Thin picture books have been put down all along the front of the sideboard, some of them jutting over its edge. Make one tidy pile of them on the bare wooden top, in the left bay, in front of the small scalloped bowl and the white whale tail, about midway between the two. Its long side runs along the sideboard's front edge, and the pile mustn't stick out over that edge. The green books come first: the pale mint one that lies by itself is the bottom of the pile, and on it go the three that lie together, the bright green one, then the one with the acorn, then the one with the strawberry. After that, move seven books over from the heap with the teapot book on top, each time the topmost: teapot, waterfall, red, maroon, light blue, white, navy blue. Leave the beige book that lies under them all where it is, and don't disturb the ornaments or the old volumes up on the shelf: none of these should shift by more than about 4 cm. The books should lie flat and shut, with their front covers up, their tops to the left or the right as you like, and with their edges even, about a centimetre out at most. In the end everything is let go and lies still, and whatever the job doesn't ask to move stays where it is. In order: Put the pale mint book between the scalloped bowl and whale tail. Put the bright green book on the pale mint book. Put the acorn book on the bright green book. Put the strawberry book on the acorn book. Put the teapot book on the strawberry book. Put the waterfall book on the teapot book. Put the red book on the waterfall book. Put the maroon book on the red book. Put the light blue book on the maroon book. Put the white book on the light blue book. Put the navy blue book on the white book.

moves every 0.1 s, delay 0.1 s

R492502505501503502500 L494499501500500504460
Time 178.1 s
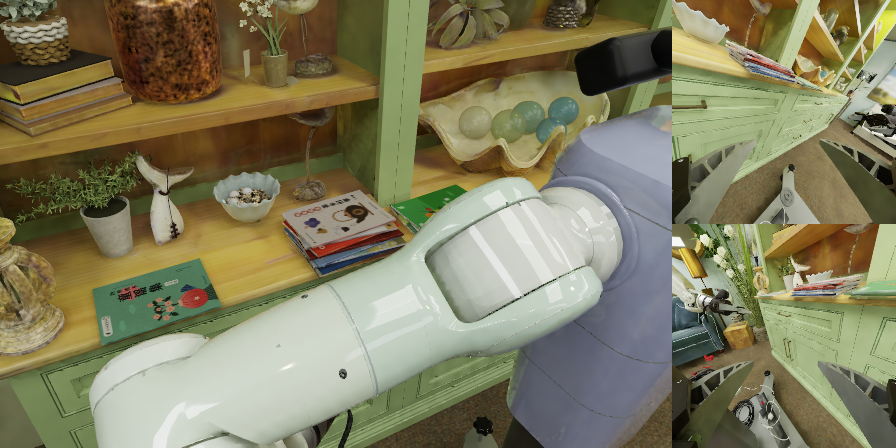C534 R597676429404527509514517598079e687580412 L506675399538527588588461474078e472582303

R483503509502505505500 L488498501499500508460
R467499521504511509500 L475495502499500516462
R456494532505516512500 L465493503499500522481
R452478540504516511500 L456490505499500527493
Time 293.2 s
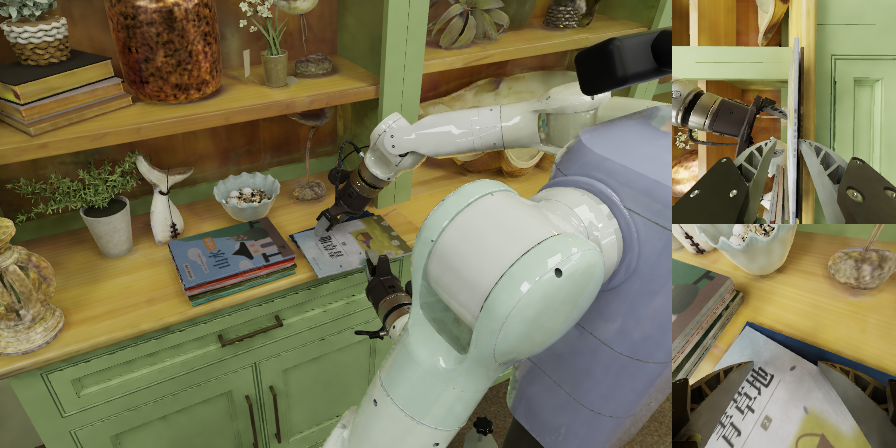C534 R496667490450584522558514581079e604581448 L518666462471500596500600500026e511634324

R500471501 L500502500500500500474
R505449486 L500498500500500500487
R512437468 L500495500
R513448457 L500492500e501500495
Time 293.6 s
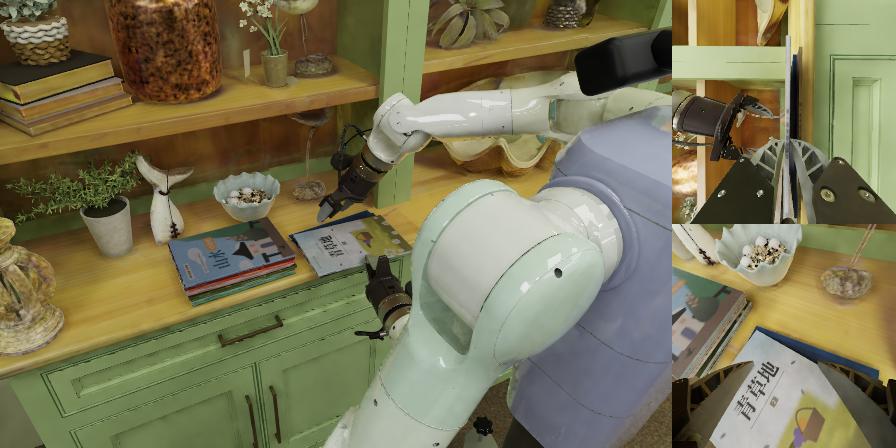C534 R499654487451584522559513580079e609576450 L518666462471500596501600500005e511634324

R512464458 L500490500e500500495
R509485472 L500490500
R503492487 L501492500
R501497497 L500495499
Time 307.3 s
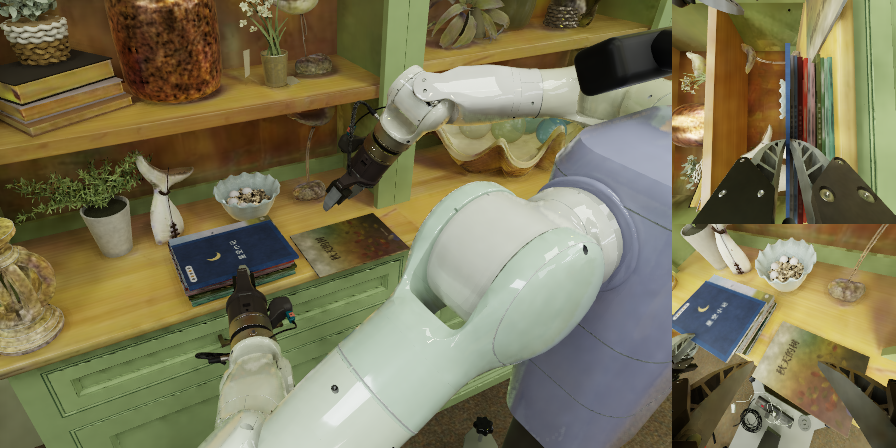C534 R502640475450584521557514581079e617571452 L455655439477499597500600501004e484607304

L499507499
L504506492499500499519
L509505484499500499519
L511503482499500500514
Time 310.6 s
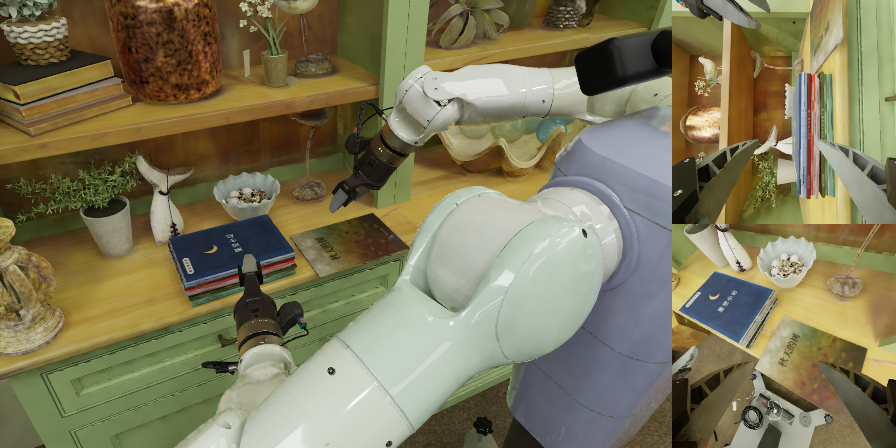C534 R505639471450584522558513580079e620571452 L461649429477500597501600500070e481597297

R530488455 L510484472
R528489458 L511487475
R523490463 L509489478
R516492476 L507492485
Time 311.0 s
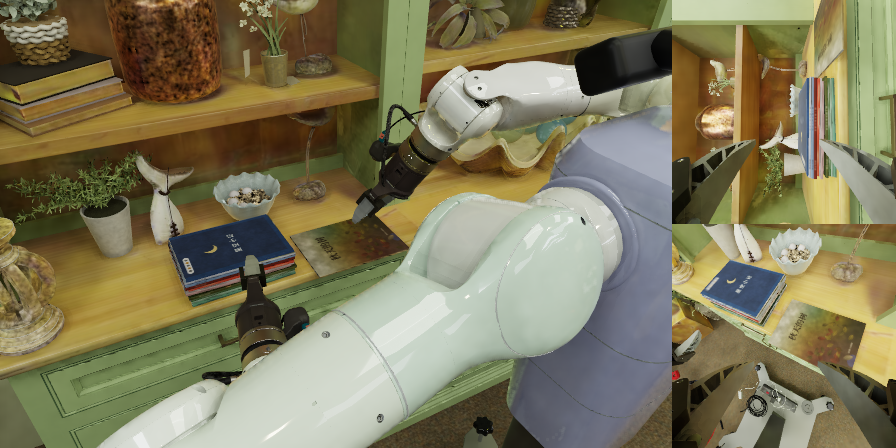C534 R518634454450584522558514580079e631568452 L464642419476499597500600501078e478584294

R510495483 L505495490
R505498493e504504499 L503498496
R501499497e502505500 L502500499
hold
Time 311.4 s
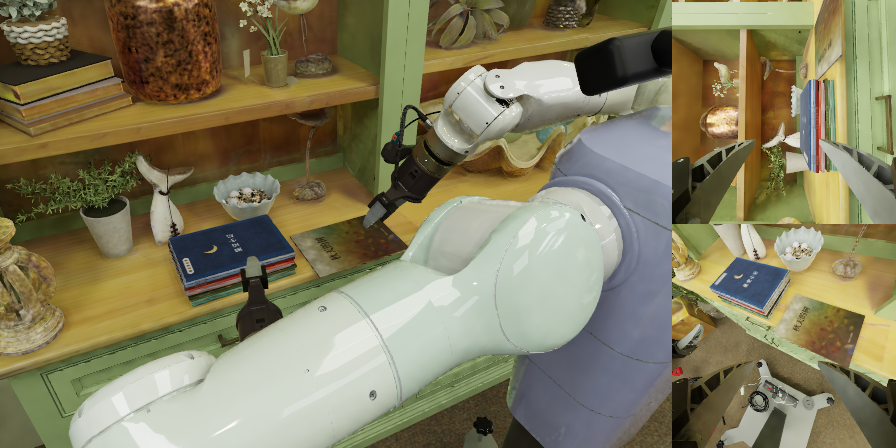C534 R521632448450584522558514581079e634568451 L466640415477499597499600500078e476578294

hold
hold
hold
hold
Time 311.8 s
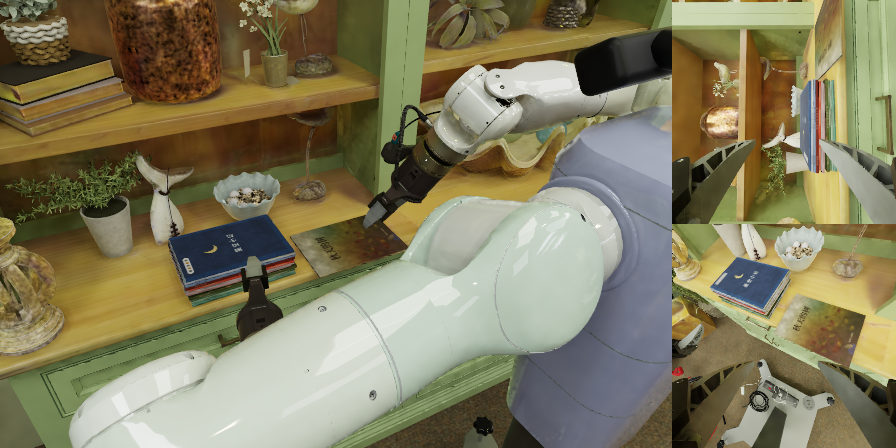C534 R521632448450584521558514581079e634569451 L466640415477499597500600500078e476578294

hold
hold
hold
hold
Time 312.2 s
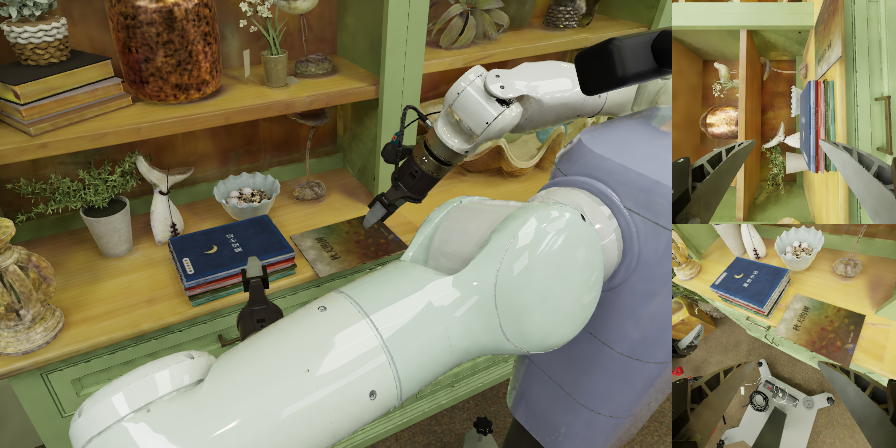C534 R521632448450584521558514581079e634569451 L466640415477500597500600500078e476578294

hold
hold
hold
hold
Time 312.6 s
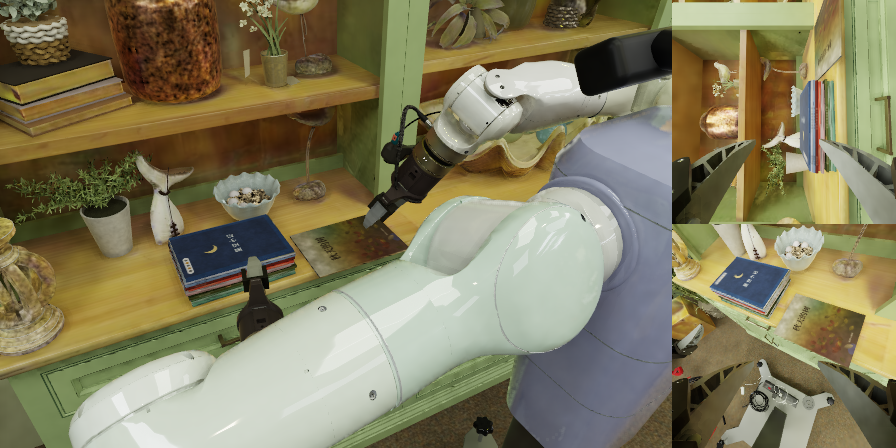C534 R521632448450584521558514581079e634569451 L466640415477500597500600500078e476578294

done
